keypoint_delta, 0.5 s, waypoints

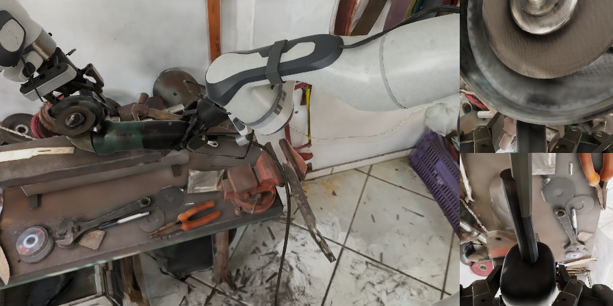R -130 715 572, -71 71 -2, 3 0 -100, 70. L -364 713 675, 34 94 0, -88 32 -34, 69. Camera 926, 0 81 59, 100 0 0

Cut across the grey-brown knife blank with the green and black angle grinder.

R500500500501500461499500539 L497504503507499502504495504
